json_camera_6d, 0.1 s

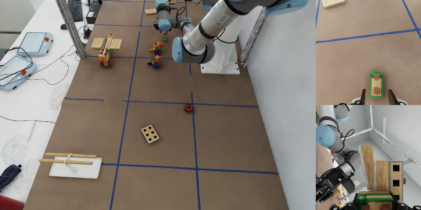R 169 -800 1407, -76 38 -53, -10 -87 -48, 64. L 45 -560 1525, 9 23 97, 98 17 -13, 45. Camera 1007, 0 -58 -82
{"right": {"position": [0.169, -0.800, 1.407], "rotation": [0.641, 0.310, -0.702, -0.100, -0.873, -0.477], "gripper": 0.064}, "left": {"position": [0.045, -0.560, 1.525], "rotation": [0.193, -0.958, 0.214, 0.977, 0.168, -0.129], "gripper": 0.045}}

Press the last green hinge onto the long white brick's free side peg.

{"right": {"position": [0.169, -0.800, 1.407], "rotation": [0.641, 0.310, -0.703, -0.100, -0.873, -0.477], "gripper": 0.024}, "left": {"position": [0.046, -0.560, 1.534], "rotation": [0.201, -0.957, 0.209, 0.976, 0.177, -0.129], "gripper": 0.046}}
